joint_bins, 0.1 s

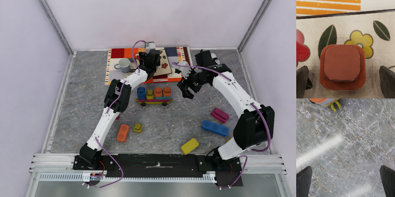R joints 16 91 78 -50 -22 -37, 328 -159 159, 29 49 -82, 86 -51 0, 74. L joints -30 155 128 2 -33 -15, 642 38 33, 93 10 -36, 11 -99 0, 75. Camera -167 8 951, 49 3 -87, 1 -100 -3

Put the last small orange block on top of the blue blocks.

128 128 128 128 128 128 220 128 128 128 128 128 128 221
